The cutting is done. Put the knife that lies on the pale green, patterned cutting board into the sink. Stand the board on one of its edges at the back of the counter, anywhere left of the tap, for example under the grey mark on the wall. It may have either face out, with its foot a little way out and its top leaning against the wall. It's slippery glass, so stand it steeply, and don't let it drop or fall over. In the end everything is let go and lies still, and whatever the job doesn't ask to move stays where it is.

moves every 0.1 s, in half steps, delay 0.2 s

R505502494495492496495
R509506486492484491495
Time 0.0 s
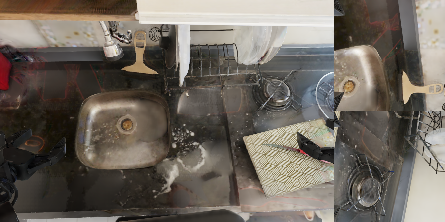C567 R610664315466557575591501541103e604638190 L419668308522560577597496475104e433655190

R518508481489478488488
R521512476486474486490
R525512477486474483485
R523512475484474484489
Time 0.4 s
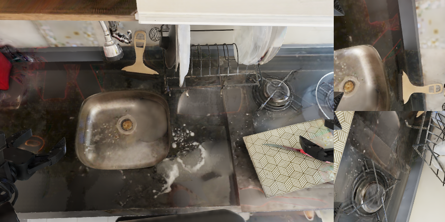C567 R611665312460564566585498552095e610633190 L419668308522560577597496475104e433655190

R523512475484474484485
R523512475484472484489
R523512475486472486485
R523510475487474484489
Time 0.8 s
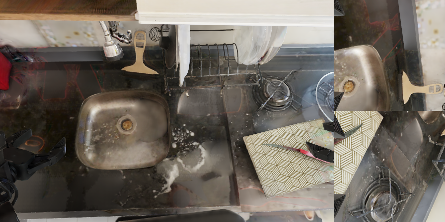C567 R615667307456574551572496569078e619623193 L419668308522560577597496475104e433655190

R523510475484474484485
R521510478486474486490
R514508486492484491494
R509510486492488494490
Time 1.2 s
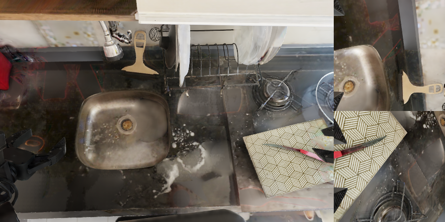C567 R619668303456583534556496582062e625616197 L419668308522560577597496475104e433655190

R509508486491486492491
R510506488491486492493
R509506489492488494500
R506506492495494496500
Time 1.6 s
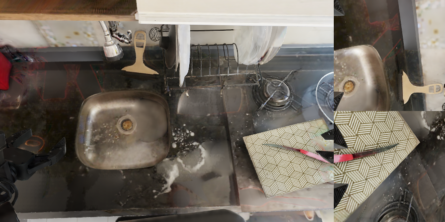C567 R621669300458587525547498588051e628612200 L419668308522560577597496475104e433655190

R506506492495494496495
R508506488494490495495
R506506490495490493500
R504504495497494497500
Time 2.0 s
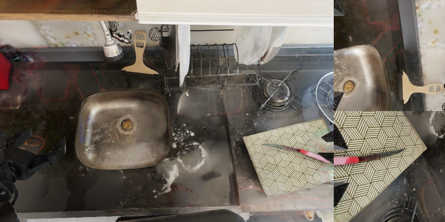C567 R623670298460589519542499591048e629609202 L419668308522560577597496475104e433655190

R500502497
hold
hold
hold
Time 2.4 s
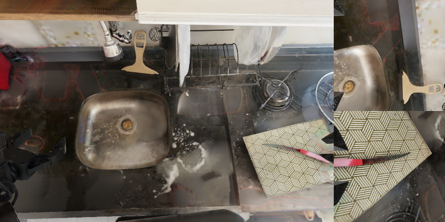C567 R623671298461590516538500592045e630608203 L419668308522560577597496475104e433655190

R483526499500496500500
R466550497500494500500
R462554499500494500492
R468546504500496500492
R481534504500498500494
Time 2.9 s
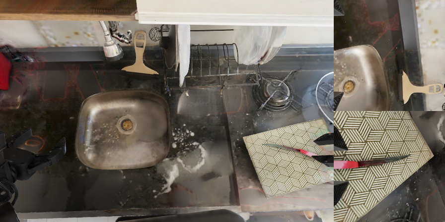C567 R619677298460591516536500593045e629609203 L419668308522560577597496475104e433655190

R490524502
R496512502500500500462
R499504502500500500462
R500500503500500500474
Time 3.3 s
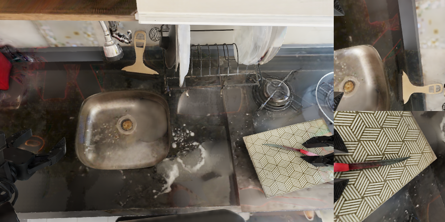C567 R616683298460591515535500594032e629610204 L419668308522560577597496475104e433655190

R502500501500500500488
R502500501500500500488
R502500501500500500488
R492480504
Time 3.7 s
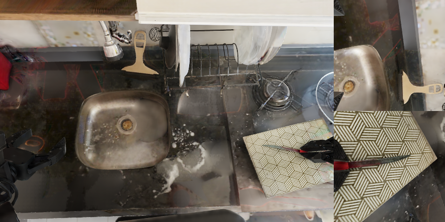C567 R616684298460591515535500594013e629610205 L419668308522560577597496475104e433655190

R482460503
R479452506
R482458503
R489476501
R497492500
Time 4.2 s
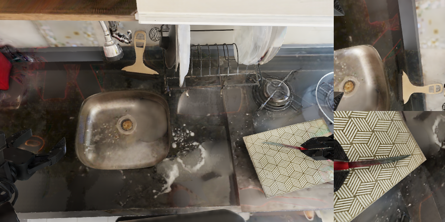C567 R613677299460591514535501594013e630609204 L419668308522560577597496475104e433655190

hold
hold
R470500501
R441500505
R446500505
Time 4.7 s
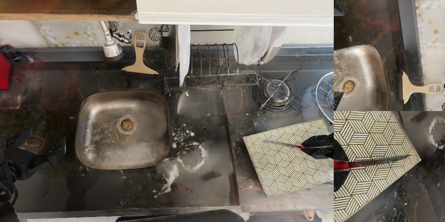C567 R611675299460591515535500594013e630609204 L419668308522560577597496475104e433655190

R447498507
R434498510
R423498508
R445498506501496498490
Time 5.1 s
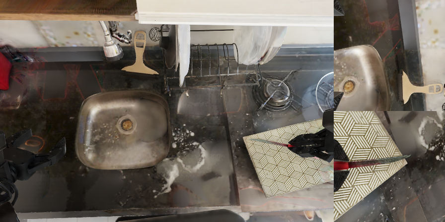C567 R600675300460591515536501593013e630608206 L419668308522560577597496475104e433655190

R447498507
R435500508
R425500508
R447498507
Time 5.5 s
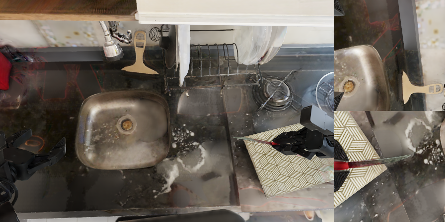C567 R588675302461591515535500594013e631607210 L419668308522560577597496475104e433655190

R448496509500496500490
R437498510
R428498510
R451496508
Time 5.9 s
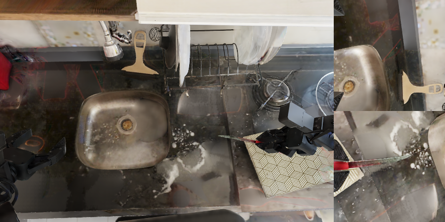C567 R575675303460591514535501594013e632605218 L419668308522560577597496475104e433655190

R451494511501496498490
R436496511
R425492515503496500490
R440490515504496501490
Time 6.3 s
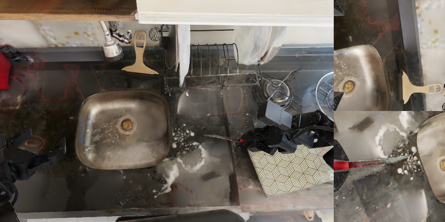C567 R564676304460591513534502594013e632604228 L419668308522560577597496475104e433655190

R440490512
R433494511
R417494508
R441494508
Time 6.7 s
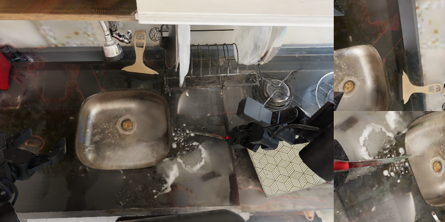C567 R552676306461591513534500594013e627613237 L419668308522560577597496475104e433655190

R443494509503496503490
R436498511
R423498511
R445496509
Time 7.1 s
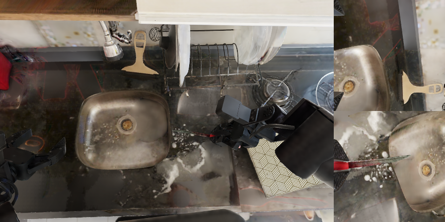C567 R539676308460591513533500595013e619621246 L419668308522560577597496475104e433655190

R445498509500496500490e461510546
R437502512e459498557
R426500513
R452494517
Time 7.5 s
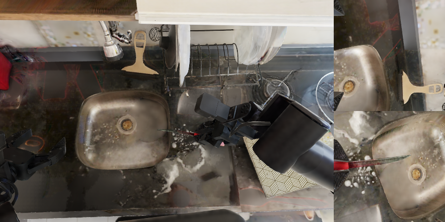C567 R527676309460591512531501595013e610625256 L419668308522560577597496475104e433655190

R455500519
R442510516
R430514512
R453510510
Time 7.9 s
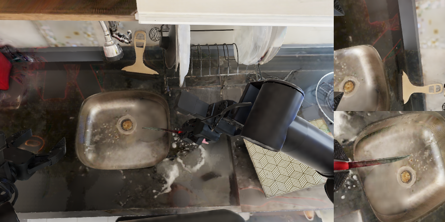C567 R515677311460591513531500595013e603623266 L419668308522560577597496475104e433655190

R454516508500498500490
R443524512
R431528507e450500528
R451520506e471488525
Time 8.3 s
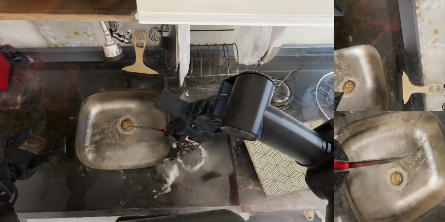C567 R504680313460591513531500595013e594625272 L419668308522560577597496475104e433655190

R460524513501498498490
R449532514
R440540507
R459528505
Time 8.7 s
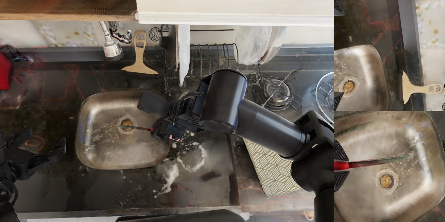C567 R492686315459590513530500595013e586625276 L419668308522560577597496475104e433655190

R462532505e472488518
R453540510e465486520
R450548513501498498490
R464532509
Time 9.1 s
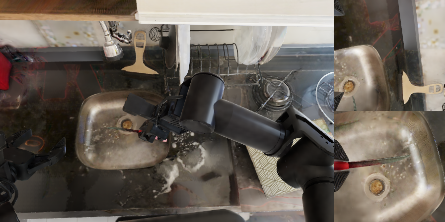C567 R482693316459590512529501596013e578625279 L419668308522560577597496475104e433655190

R475542502
R474556506
R472570500
R481550497
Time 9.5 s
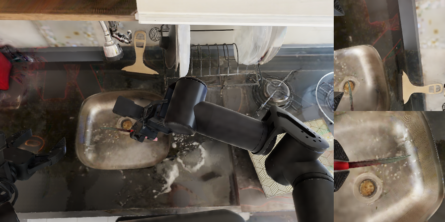C567 R475701319459590513529499596013e571626280 L419668308522560577597496475104e433655190

R491552495
R494564500
R498570493
R500556494
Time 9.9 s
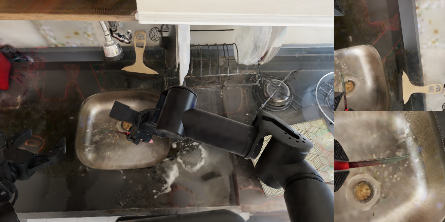C567 R471712320459590513529499596013e566628279 L419668308522560577597496475104e433655190

R498544496
R498538496
R500532494
R500526497
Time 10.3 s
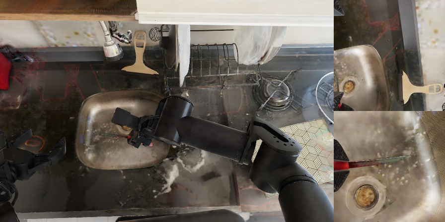C567 R470722320459590513529500596013e563631277 L419668308522560577597496475104e433655190

R500518497
R500514497
R500514497
R500516497
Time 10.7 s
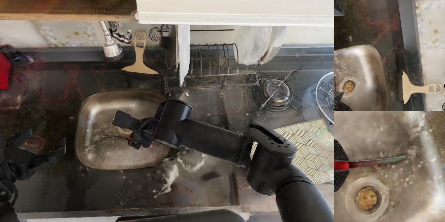C567 R470727319459590512529500596013e561632276 L419668308522560577597496475104e433655190

R501516496
R501516496
R500512497
R500506497498498499522
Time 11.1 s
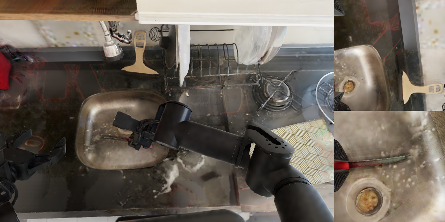C567 R470729319459590512529500596013e561633276 L419668308522560577597496475104e433655190

R500502497500498500522
R500500503501500498518
R500500503500500500507
hold
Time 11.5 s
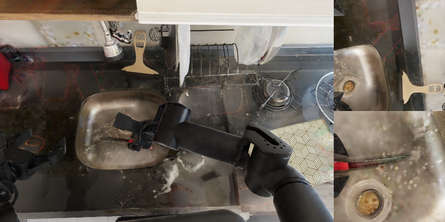C567 R470730319459591512528500596030e560633275 L419668308522560577597496475104e433655190

hold
hold
hold
hold
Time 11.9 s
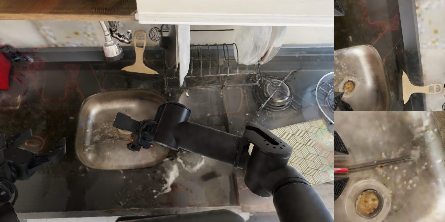C567 R470730319459590512528500596033e560633276 L419668308522560577597496475104e433655190

hold
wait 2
R505468497504500498500
R510434495508498496500
R508398496513498500500
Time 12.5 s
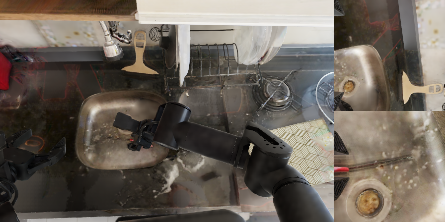C567 R471730319460591512528500596033e561633276 L419668308522560577597496475104e433655190

R511382496516498500500
R526384488518498497500
R537388484521496497500
R562410474523496498500
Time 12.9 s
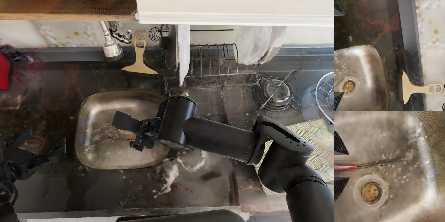C567 R475711317463591520527490596033e570630277 L419668308522560577597496475104e433655190

R578428466524498497500
R578458461519498496500
R562472466515498497500
R564480468514498496500
